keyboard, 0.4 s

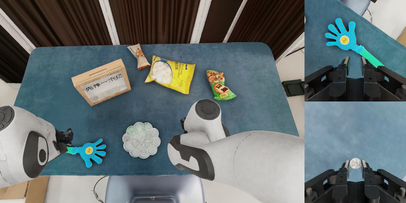R 141 831 192, 0 100 0, 54 0 -84, 22. L -354 725 136, 0 100 1, -85 0 -53, 22. Camera 892, -2 92 39, 100 2 0

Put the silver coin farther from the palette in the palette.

R> a99 r5 w13 x22 L> x1
